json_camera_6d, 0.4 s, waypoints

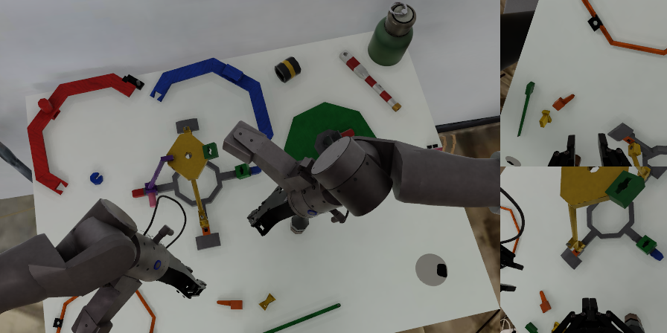R 7 85 854, -47 29 83, 53 -65 54, 0. L -95 186 845, 32 36 88, -69 -55 47, 28. Camera 960, 0 -31 -95
{"right": {"position": [0.007, 0.085, 0.854], "rotation": [-0.700, -0.698, -0.153, 0.534, -0.653, 0.536], "gripper": 0.000}, "left": {"position": [-0.095, 0.186, 0.845], "rotation": [-0.655, 0.753, -0.069, -0.685, -0.552, 0.474], "gripper": 0.028}}

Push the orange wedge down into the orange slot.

{"right": {"position": [0.007, 0.084, 0.855], "rotation": [-0.702, -0.695, -0.153, 0.534, -0.657, 0.532], "gripper": 0.000}, "left": {"position": [-0.066, 0.214, 0.851], "rotation": [-0.911, 0.407, 0.066, -0.351, -0.850, 0.393], "gripper": 0.029}}
